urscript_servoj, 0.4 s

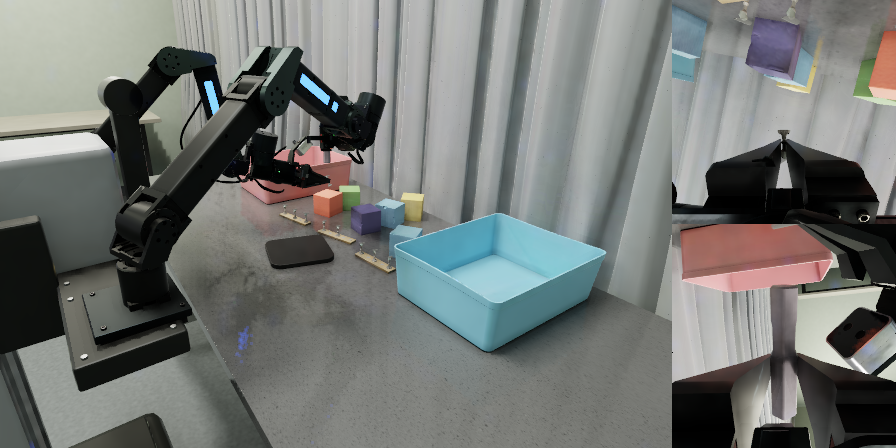R joints 19 144 114 1 -60 -22, 530 90 236, 13 96 -24, -98 15 10, 20. L joints -19 135 55 65 1 -14, 511 73 137, 91 -33 -26, 27 93 -24, 5. Camera -80 -836 470, 52 76 -39, 82 -57 -1
servoj([0.3259, 2.5142, 1.9923, 0.0178, -1.0517, -0.3794]) # right
rq_move(195) # right
servoj([-0.3272, 2.3482, 0.9599, 1.1399, 0.0162, -0.2450]) # left
rq_move(241) # left

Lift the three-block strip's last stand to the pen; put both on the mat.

rq_move(255) # right
servoj([-0.3099, 2.2673, 0.9863, 1.0264, 0.0342, -0.2395]) # left
rq_move(255) # left
